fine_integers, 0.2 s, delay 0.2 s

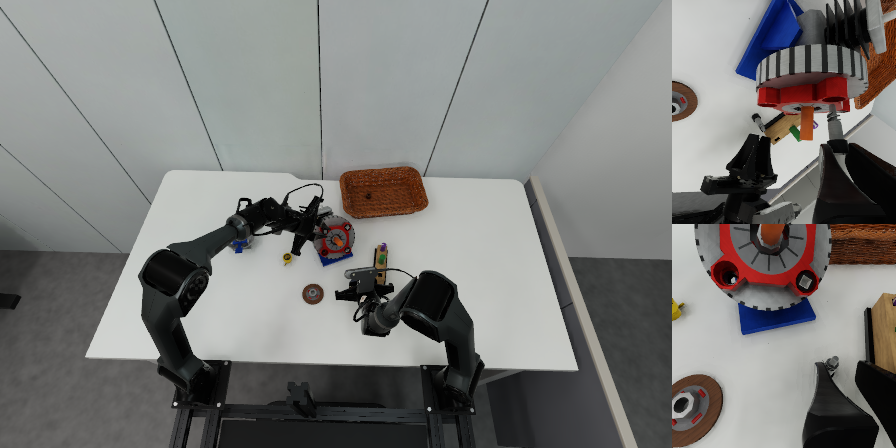R 286 -93 54, 79 13 -60, 16 -99 0, 28. L 371 15 182, 22 -62 -75, 76 -37 53, 16. Camera -117 -13 1014, 52 -1 -85, 2 -100 2
28609,-9310,5357,-27386,-2277,-13655,2841,37101,1479,18226,21423,11379,-1401,1605

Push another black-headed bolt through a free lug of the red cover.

28600,-9322,5360,-27387,-2278,-13653,2962,37945,1974,17439,21365,11460,-1375,0
